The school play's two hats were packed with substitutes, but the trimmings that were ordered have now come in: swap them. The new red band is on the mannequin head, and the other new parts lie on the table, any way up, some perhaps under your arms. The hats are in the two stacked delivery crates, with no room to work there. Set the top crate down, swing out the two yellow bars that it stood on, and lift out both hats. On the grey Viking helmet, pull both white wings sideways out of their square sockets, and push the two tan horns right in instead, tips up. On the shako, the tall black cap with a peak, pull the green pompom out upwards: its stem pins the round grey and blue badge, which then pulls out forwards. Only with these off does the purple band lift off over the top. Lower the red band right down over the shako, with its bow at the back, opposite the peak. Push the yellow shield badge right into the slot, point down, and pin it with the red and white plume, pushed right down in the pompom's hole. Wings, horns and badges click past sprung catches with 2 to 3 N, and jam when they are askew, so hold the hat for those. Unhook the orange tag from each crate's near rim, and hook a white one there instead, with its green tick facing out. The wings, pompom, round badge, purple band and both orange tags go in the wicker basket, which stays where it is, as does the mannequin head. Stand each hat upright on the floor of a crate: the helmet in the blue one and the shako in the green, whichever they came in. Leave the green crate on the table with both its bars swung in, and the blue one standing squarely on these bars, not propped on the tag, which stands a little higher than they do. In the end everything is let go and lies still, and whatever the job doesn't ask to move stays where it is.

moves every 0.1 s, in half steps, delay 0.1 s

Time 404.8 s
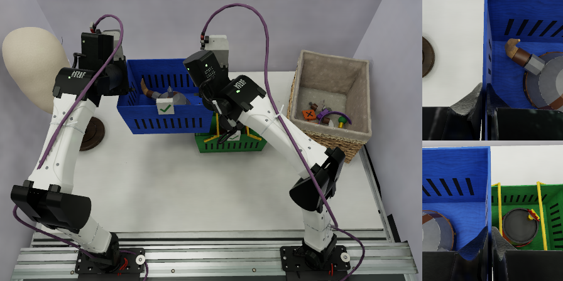C558 R500654397498546589600502501003 L438656395499563578600496505004

R586428536519496515497 L594436545523498493497
R562428527519494515497 L572436535523498493497
R561430526520494517497 L572436532522498494497
R567430526522494515497 L575438530522496494497
R557432522522496515497 L561438523522496494497
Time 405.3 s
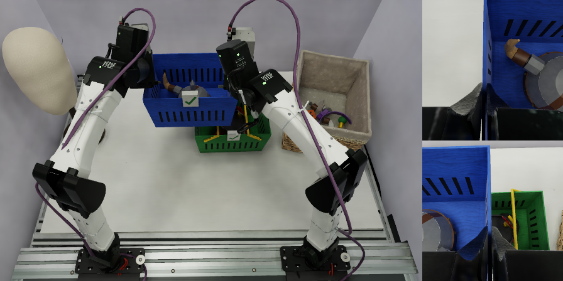C558 R516655403499547588600502500003 L453656401500563578600496504004

R554434516522494513497 L564450523522498491497
R549442515522494513497 L557456519520498490497
R552448516523496514497 L556460520520496493497
R556448517525494516497 L564462523522498491497
R560450516525496513497 L570466524523498490497
